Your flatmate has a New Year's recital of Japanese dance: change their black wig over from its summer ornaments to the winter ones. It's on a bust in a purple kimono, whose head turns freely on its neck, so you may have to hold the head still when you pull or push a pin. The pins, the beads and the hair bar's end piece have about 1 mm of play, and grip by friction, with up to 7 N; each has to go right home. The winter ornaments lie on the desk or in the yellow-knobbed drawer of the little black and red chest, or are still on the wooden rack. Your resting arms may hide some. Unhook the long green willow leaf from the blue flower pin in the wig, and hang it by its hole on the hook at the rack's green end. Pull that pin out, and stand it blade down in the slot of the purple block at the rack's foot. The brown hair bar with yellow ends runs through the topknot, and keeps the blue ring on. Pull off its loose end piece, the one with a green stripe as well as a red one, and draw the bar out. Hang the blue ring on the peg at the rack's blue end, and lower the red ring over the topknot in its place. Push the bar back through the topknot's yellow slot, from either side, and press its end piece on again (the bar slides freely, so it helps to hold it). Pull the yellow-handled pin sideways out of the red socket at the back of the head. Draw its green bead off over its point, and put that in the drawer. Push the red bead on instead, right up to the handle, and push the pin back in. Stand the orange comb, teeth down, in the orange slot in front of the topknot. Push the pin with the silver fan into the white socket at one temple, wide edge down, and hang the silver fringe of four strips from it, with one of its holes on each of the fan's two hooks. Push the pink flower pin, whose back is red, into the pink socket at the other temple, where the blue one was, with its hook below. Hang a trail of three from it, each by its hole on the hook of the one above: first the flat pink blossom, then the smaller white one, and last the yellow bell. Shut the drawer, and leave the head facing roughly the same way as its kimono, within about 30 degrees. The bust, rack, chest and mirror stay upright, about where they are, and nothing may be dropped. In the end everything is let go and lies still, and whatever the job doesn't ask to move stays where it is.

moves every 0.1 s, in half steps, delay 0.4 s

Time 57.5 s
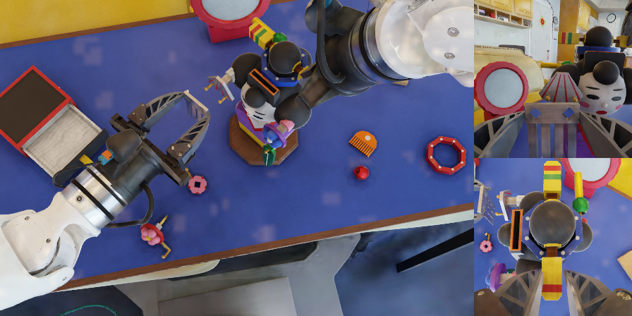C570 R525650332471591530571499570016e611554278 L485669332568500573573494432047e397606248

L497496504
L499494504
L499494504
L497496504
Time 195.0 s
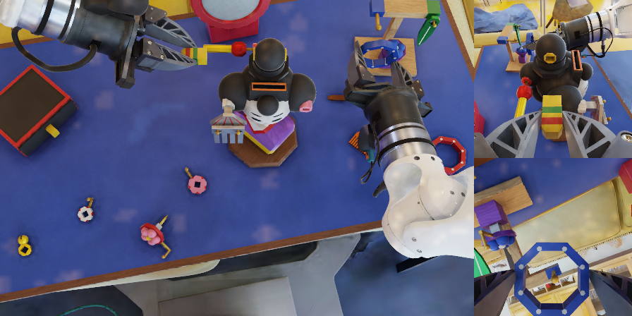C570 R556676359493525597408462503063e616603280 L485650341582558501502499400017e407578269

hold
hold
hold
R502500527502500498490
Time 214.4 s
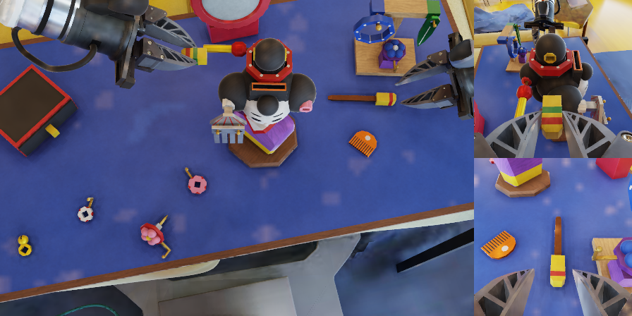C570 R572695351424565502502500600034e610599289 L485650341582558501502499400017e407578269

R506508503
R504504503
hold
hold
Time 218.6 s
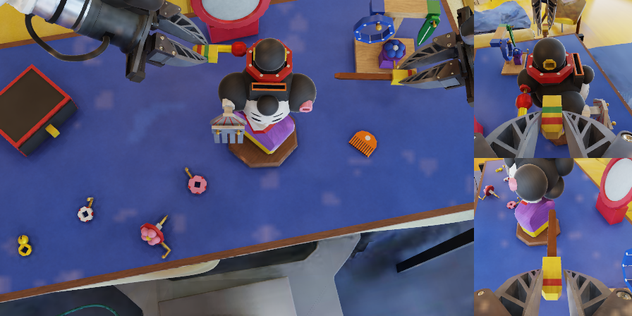C570 R562667344421562503504500600016e624586271 L489650342580560497495501400017e411578273

R474470500
R471474501502498502490
R469472501
R473478502
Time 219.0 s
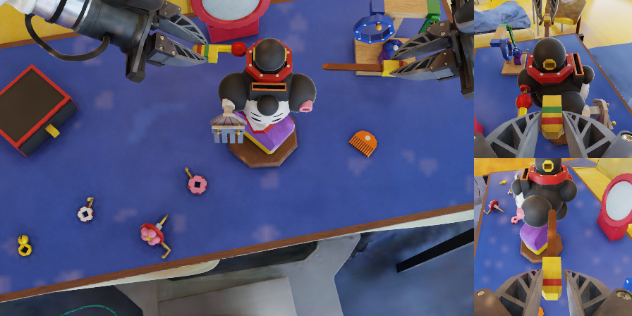C570 R555657342420560502503500600016e625585268 L489650342580560497495501400017e411578273

R479480503504498503490
R483482503
R483484503
R483484503
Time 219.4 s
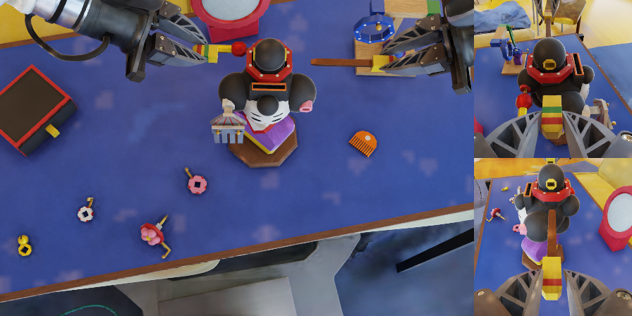C570 R551654342419559502502500600016e626584268 L489650342580560497495501400017e411578273

R484482501
R484482501502500502490
R489488502
R495492503
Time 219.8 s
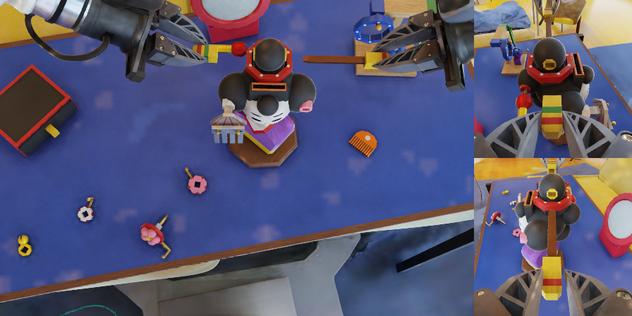C570 R548652341419559502502499600016e625584268 L489650342580560497495501400017e411578273

R497494504
R497494504
R497494504
R497494504
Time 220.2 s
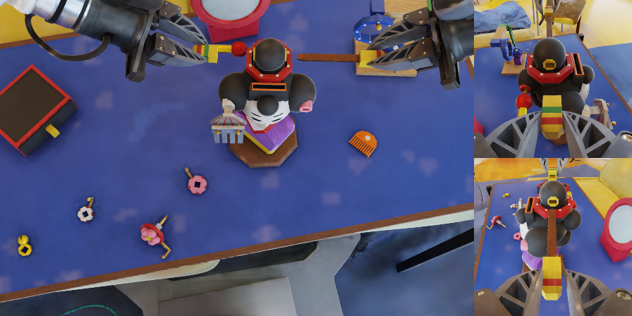C570 R546650341419558502502499600016e625584268 L489650342580560497495501400017e411578273

R497494504
R498496502
hold
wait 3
R492500499498500498509
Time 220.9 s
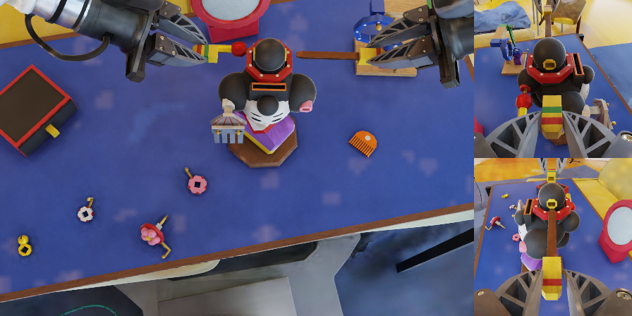C570 R545649342419558502502499600016e625583268 L489650342580560497495501400017e411578273

R484500497497500495500
R478498496
R480500499
R488502498
R490502498
R488502498
R486502498
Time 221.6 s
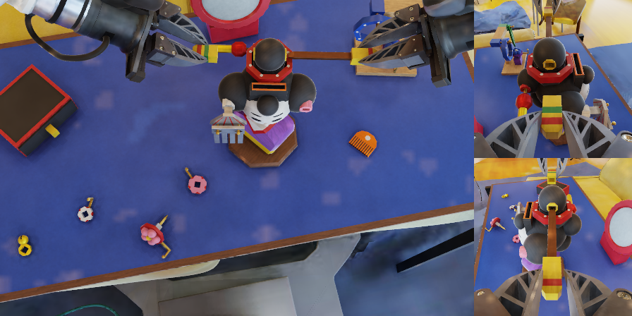C570 R542649341420559502502500600017e625583269 L489650342580560497495501400017e411578273

R486502498
R486502498
R486502498
R492502497
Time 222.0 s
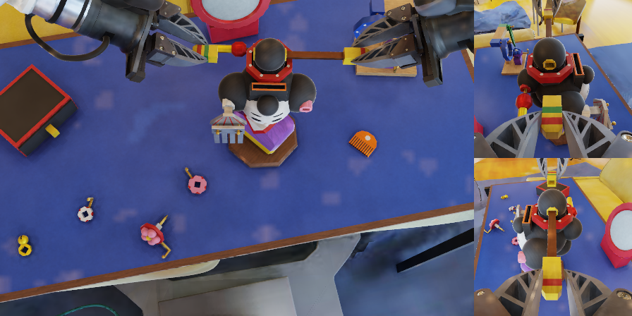C570 R540649342420559502502500600017e625583270 L489650342580560497495501400017e411578273

R496504497
R500504498
hold
hold
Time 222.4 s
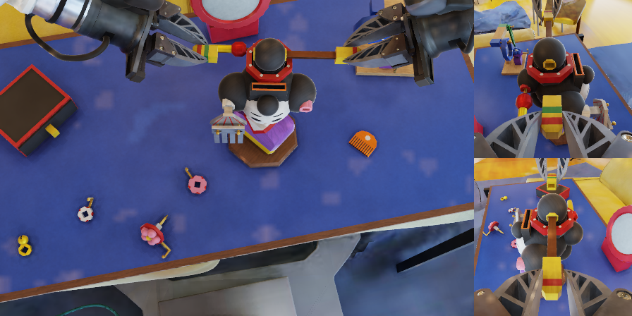C570 R537649342420559502502500600017e624583270 L489650342580560497495501400017e411578273

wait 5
R486500500
R474500500
R462500500
R462500500
R472498499
R478498498
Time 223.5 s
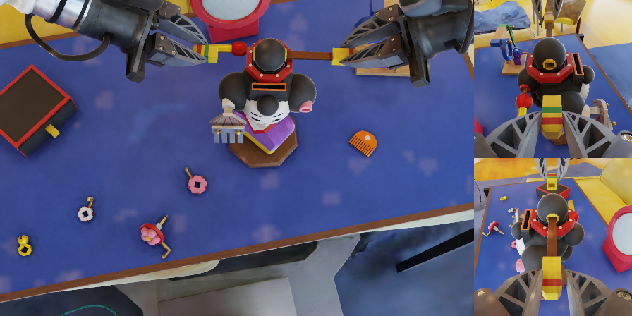C570 R535649341420560501502500600017e624582271 L489650342580560497495501400017e411578273

R478498500
R480498499
R482498499
R484498499
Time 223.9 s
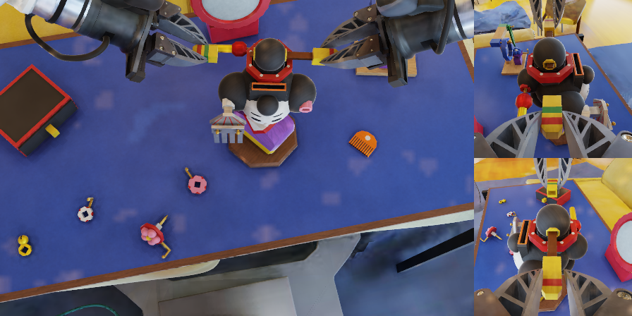C570 R529649341420560501502500600017e622582274 L489650342580560497495501400017e411578273

R484500499
R484500501500500502500
R486500502499500504500
R494500501
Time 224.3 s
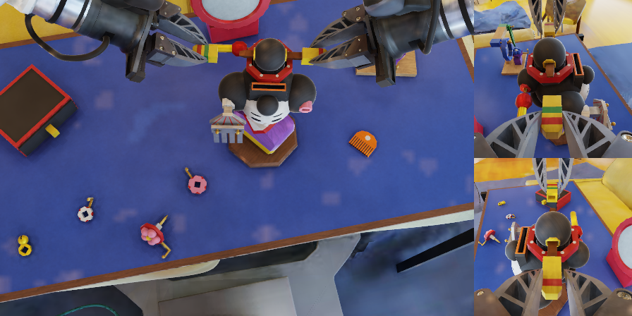C570 R526649341420560501502500600017e622582275 L489650342580560497495501400017e411578273

hold
hold
hold
R498500500500500500490 L508498499498498502490
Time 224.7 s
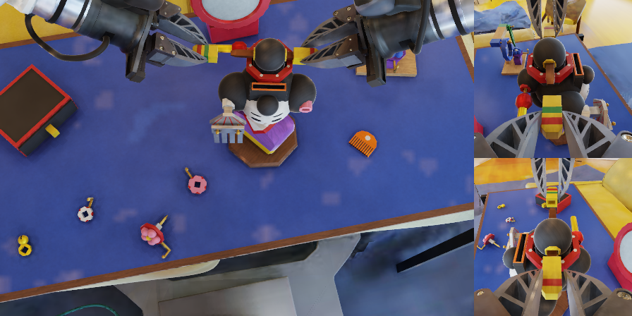C570 R523649342419558501502501600017e621582277 L489650342580560497495501400017e411578273

L516496501497496504490
L520494499497498504490
L518496499
L512498500
